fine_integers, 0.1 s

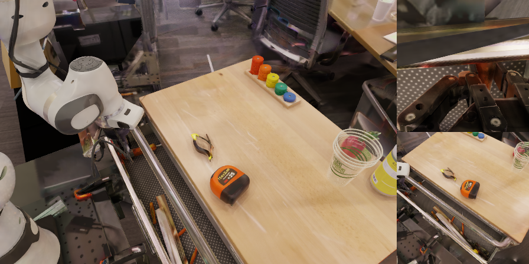R 297 223 -105, 9 -1 -100, 4 100 -1, 25. Camera 234 -357 595, 31 59 -74, 89 -46 0
29689,22329,-10537,639,30458,-168,2528

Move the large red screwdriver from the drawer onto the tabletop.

29923,22095,-10745,579,30361,-160,0
